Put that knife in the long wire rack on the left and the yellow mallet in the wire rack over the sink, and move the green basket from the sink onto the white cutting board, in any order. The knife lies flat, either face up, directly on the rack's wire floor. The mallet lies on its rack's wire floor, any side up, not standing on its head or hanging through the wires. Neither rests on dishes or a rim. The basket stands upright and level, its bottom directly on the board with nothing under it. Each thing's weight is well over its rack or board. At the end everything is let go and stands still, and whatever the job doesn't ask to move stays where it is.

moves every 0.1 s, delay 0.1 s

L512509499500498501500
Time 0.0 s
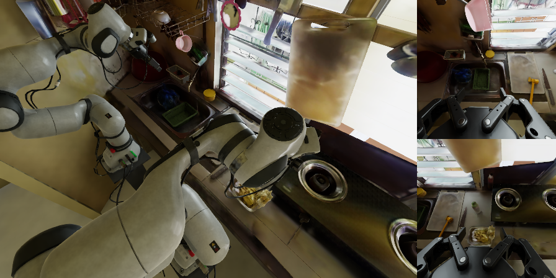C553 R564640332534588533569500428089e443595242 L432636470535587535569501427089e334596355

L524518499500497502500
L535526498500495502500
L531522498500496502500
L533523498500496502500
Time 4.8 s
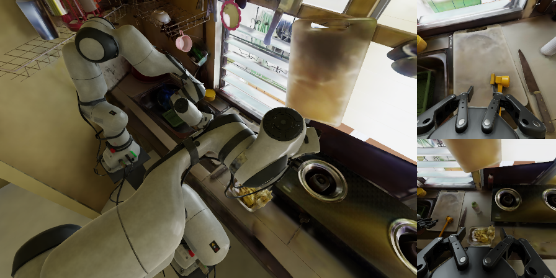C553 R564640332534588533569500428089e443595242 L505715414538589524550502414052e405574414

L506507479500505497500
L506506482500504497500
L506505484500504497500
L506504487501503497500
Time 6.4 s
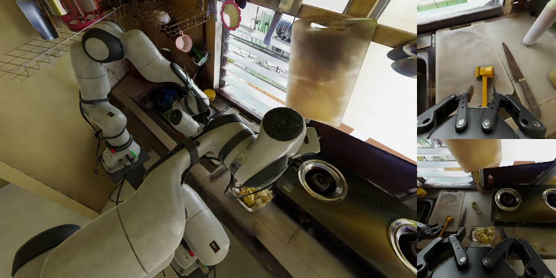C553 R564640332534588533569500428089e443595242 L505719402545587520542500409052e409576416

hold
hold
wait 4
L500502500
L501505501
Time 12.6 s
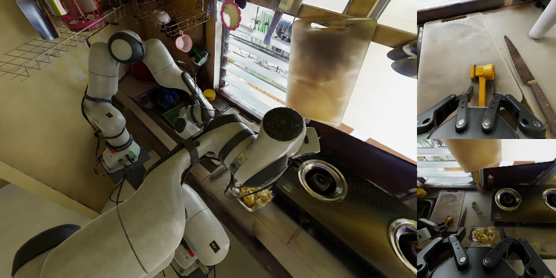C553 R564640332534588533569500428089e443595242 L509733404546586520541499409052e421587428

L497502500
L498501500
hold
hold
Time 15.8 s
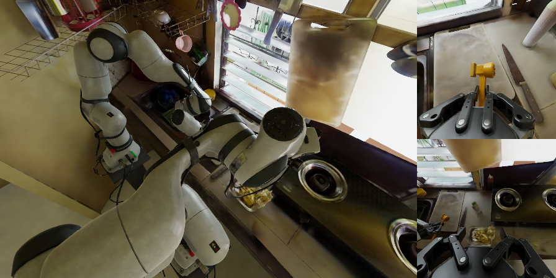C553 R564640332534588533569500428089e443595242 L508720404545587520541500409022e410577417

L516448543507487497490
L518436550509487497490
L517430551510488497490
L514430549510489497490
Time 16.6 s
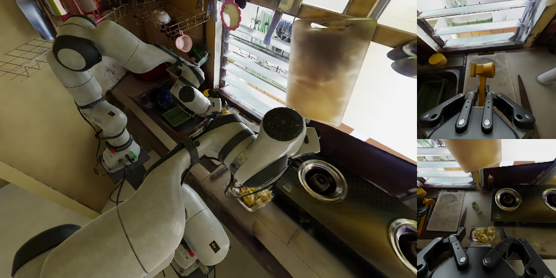C553 R564640332534588533569500428089e443595242 L516688429541582540564505423022e395569398

L496431545505490501490
L495430542504490501490
L493429537503492501490
L491430535501492501490
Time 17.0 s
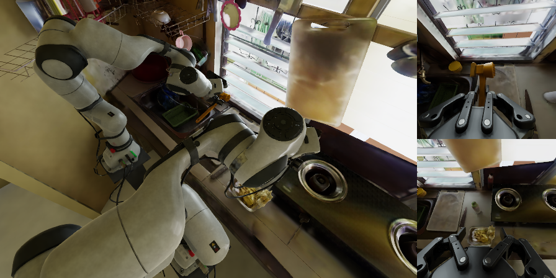C553 R564640332534588533569500428089e443595242 L515665444537579549574507433022e386569388

L487431532500493502490
L484432531499494502490
L481433529498495502490
L479434527496496502490
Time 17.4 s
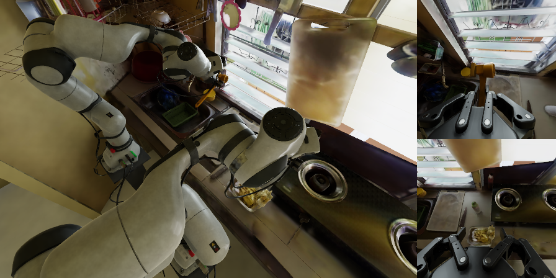C553 R564640332534588533569500428089e443595242 L512647453534578553579507440022e380569383

L477435526496496502490
L476435525495496502490
L476437525495497502490
L475438524494497502490
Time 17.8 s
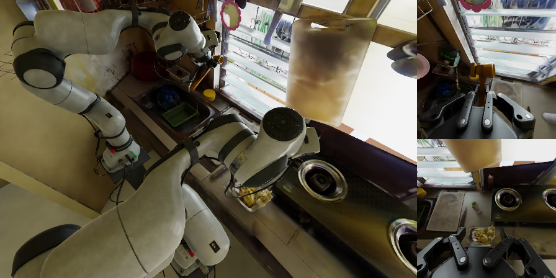C553 R564640332534588533569500428089e443595242 L504626463531578555584505446022e374570380

L474440525494498501490
L473441526494498501490
L472444528494498501490
L470445529494498501490
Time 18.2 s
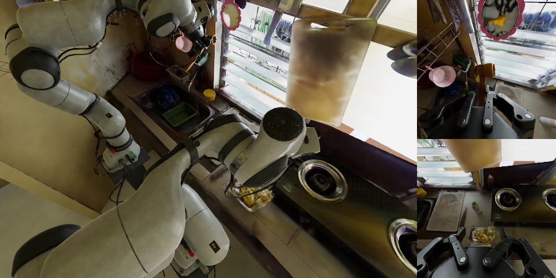C553 R564640332534588533569500428089e443595242 L495606471529578555587502451022e370570379

L468449533493498500490
L466451537493498500490
L464457543493498499490
L462463548493497499490
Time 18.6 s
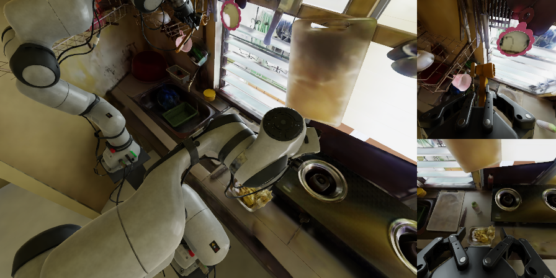C553 R564640332534588533569500428089e443595242 L484588480529578555590498456022e369570380

L467475547493497499490
L473485546493498499490
L479492545493499500490
L490499534494500501490
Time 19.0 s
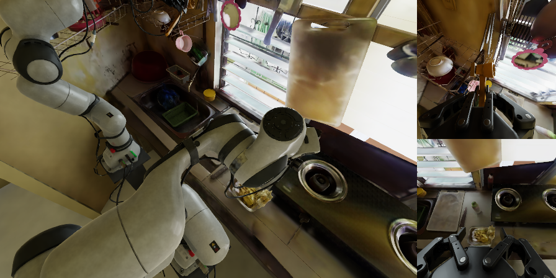C553 R564640332534588533569500428089e443595242 L471577492529578556593493463022e368570381

L493503537494500501490
L493505541493500501490
L490505545493500501490
L492506541493500501490
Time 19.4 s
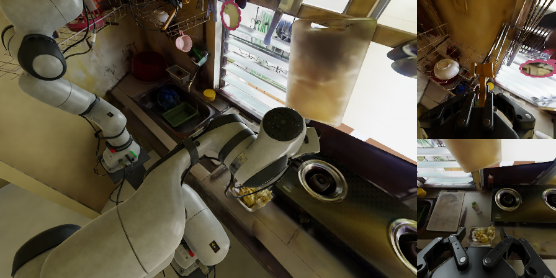C553 R564640332534588533569500428089e443595242 L466575501528578556594490467022e370569384

L495507538493500502490
L499508534493501502490
L502509531493502502490
L503509529494502502490
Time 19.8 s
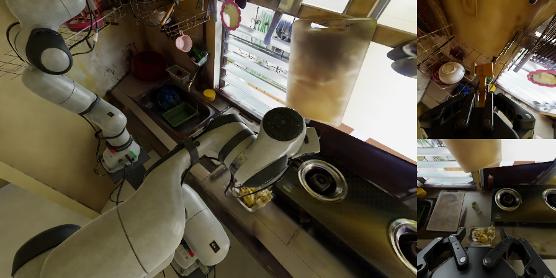C553 R564640332534588533569500428089e443595242 L462575510527579555595488472022e372568388

L503509526494502502490
L503509523494502502490
L503509521495503502490
L503509520495503503490
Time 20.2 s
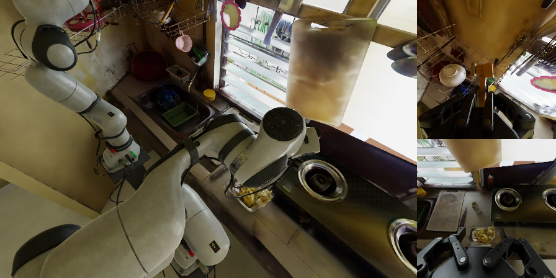C553 R564640332534588533569500428089e443595242 L460575515526580554596486474022e374568392

L503510520495503503490
L504510520495503503490
L505510518495503502490
L505510515495504502490
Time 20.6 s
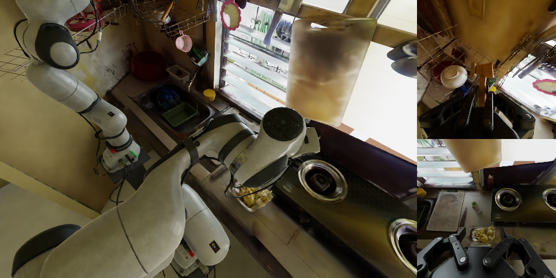C553 R564640332534588533569500428089e443595242 L460575517525580554596486475022e375568393

L506510512495504503490
L506510511495504503490
L506510510496504503490
L506510511496504503490
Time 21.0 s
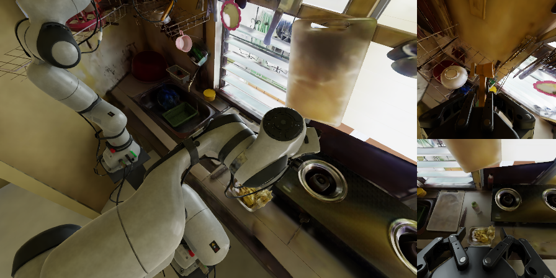C553 R564640332534588533569500428089e443595242 L459575518525581553596486475022e376568394

L506509511496504502490
L505507509497502501490
L504504505
L503501501
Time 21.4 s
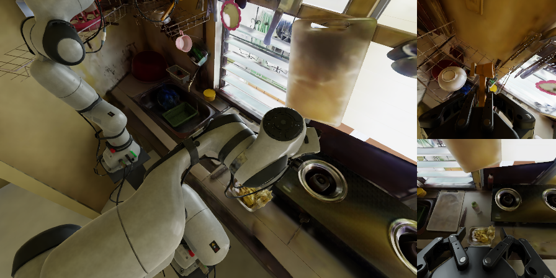C553 R564640332534588533569500428089e443595242 L461578522525583549595487473022e378567398

L501499496
L500498495
L499498496
L498500496
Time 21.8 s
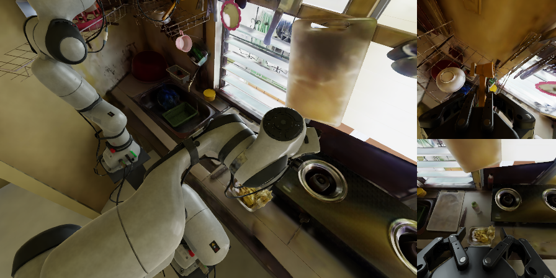C553 R564640332534588533569500428089e443595242 L462577522525583549595487472022e378567399

L497501497
L497501497
L497501497
L498501497
L498502497
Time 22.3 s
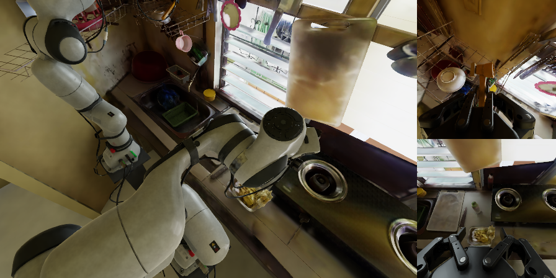C553 R564640332534588533569500428089e443595242 L461577521525583549595487473022e378567399

L499503498
L499503499
L500502499
L500501500
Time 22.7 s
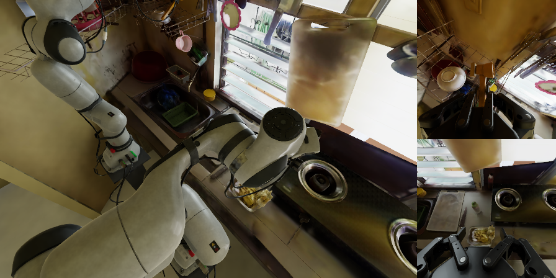C553 R564640332534588533569500428089e443595242 L461577521525583549595487473022e378567398

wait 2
L501499502
L501499502
L502502516500499501490
L502504531
L503505533
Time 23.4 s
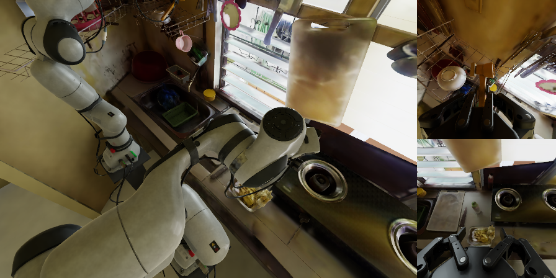C553 R564640332534588533569500428089e443595242 L460578521525584549595487473022e378567399

L505507543499498502490
L507507550499499503490
L508503544500499503490
L508507548500500504490
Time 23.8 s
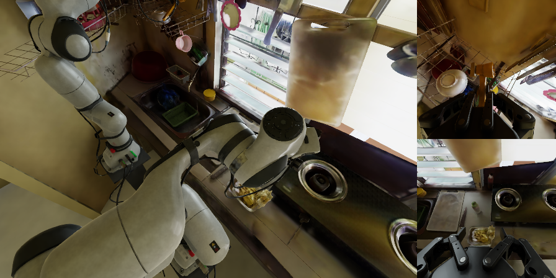C553 R564640332534588533569500428089e443595242 L460581529523584548596487476022e381568404

L506510550501500505490
L504508543501500505490
L501516542502501506490
L499522540504502507490
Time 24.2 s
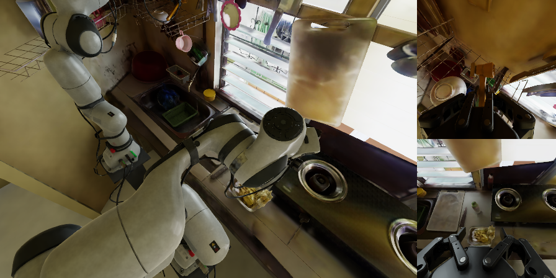C553 R564640332534588533569500428089e443595242 L462585539521585548597489477022e386569412

L497518532504502506490
L494521527503505506490
L490522522503508507490
L490518518502507506490
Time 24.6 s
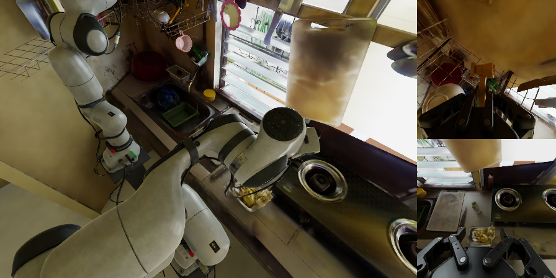C553 R564640332534588533569500428089e443595242 L462592546519585549597492475022e388570415

L491517518501509506490
L493514518501510506490
L496512518500509504490
L499512517500507503490
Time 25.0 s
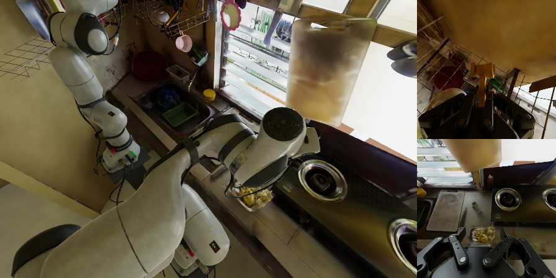C553 R564640332534588533569500428089e443595242 L459596549518586548595498468022e388570416

L500512516500506502490
L502511514500505502490
L502512512499504501490
L501512511499503501490
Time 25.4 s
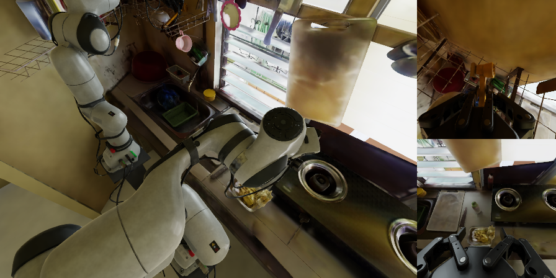C553 R564640332534588533569500428089e443595242 L459599551519586547593499464022e388570418

L501512510500503501490
L500510510
L500507509
L500504508
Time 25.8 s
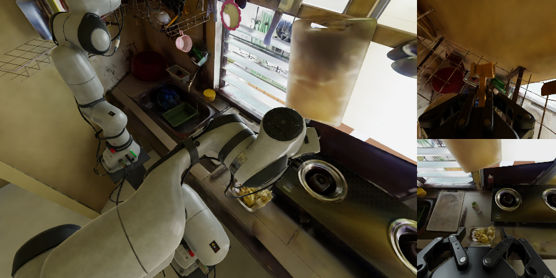C553 R564640332534588533569500428089e443595242 L459601552519586547593499464022e389571418

L500503508500502501523
L500502508500502501523
L500502508500502501523
L500502507500502500516
